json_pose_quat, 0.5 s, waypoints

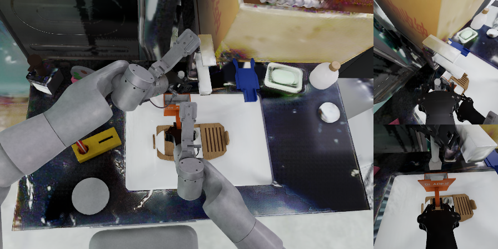R 472 -112 140, 76 0 -65, 0 -100 0, 14. L 575 -111 259, 50 -50 -71, -71 -70 -1, 17. Camera 161 -5 1012, 34 -14 -93, -7 -99 13
{"right": {"position": [0.472, -0.112, 0.140], "rotation": [0.001, 0.910, 0.000, 0.415], "gripper": 0.014}, "left": {"position": [0.575, -0.111, 0.259], "rotation": [0.143, 0.853, -0.358, 0.351], "gripper": 0.017}}

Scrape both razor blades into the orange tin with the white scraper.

{"right": {"position": [0.450, -0.110, 0.142], "rotation": [-0.008, 0.911, 0.014, 0.413], "gripper": 0.000}, "left": {"position": [0.566, -0.075, 0.281], "rotation": [0.135, 0.861, -0.341, 0.353], "gripper": 0.000}}
